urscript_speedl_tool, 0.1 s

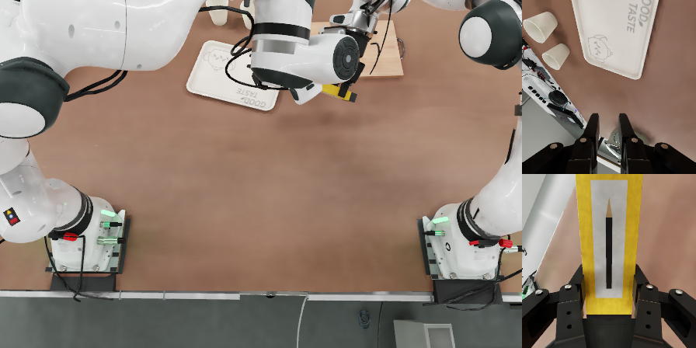R 218 915 602, -31 48 -82, -43 70 57, 45. L -25 735 574, -47 70 53, -28 45 -85, 22. Camera 1028, -1 94 35, 100 1 0

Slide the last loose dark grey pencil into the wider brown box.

speedl(in_tool([0.000, 0.000, 0.000, 0.00, 0.00, 0.00]), a=5) # right
rq_move(239) # right
speedl(in_tool([0.000, 0.000, 0.000, 0.02, -0.03, -0.01]), a=5) # left
rq_move(192) # left
